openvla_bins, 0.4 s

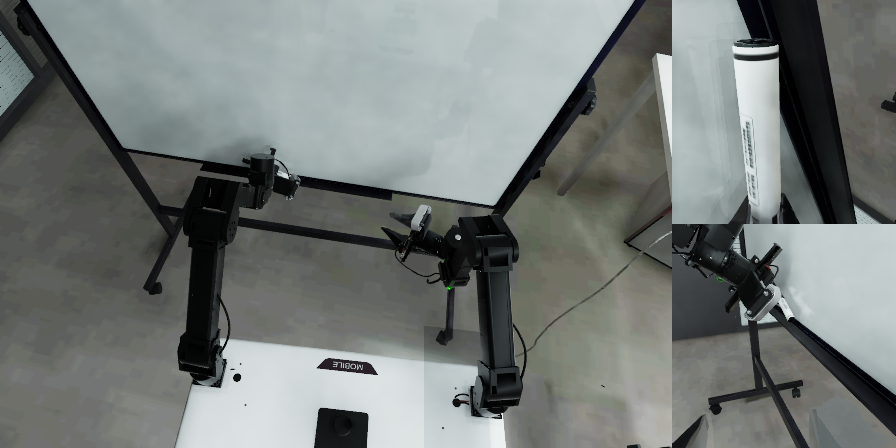R 145 -5 1135, -87 -44 21, 48 -74 47, 45. L -213 -165 1251, -8 -40 91, -41 85 34, 14. Camera 980, 2 -51 -86

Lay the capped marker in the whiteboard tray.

128 128 128 128 128 128 135 126 127 138 126 135 122 0
